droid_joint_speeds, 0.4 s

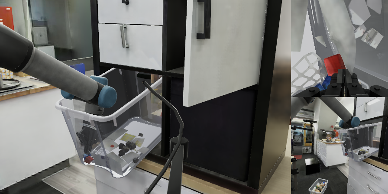R joints -184 -54 86 -108 -89 92, 625 100 23, -25 3 -97, -96 9 25, 1. Camera -113 -741 570, 77 57 -28, 59 -80 0

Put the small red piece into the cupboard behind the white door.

[0.00, 0.03, -0.03, 0.03, 0.03, 0.00, 0.64]
